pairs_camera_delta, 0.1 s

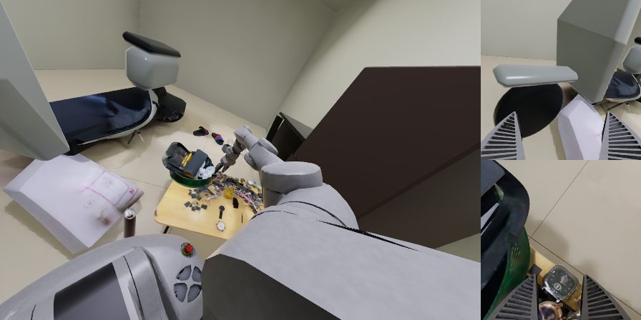R -155 84 980, -53 60 60, 72 -5 69, 61. L -561 162 114, -75 -35 56, 66 -45 60, 119. Base. Head -52 45. Camera 653, 43 -75 -51

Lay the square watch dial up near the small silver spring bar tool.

R: position x=-1 y=+1 z=+0 grip=+1 | L: position x=+0 y=+0 z=+0 grip=-1 | base forward=+0 left=+0 turn_left=+0.0
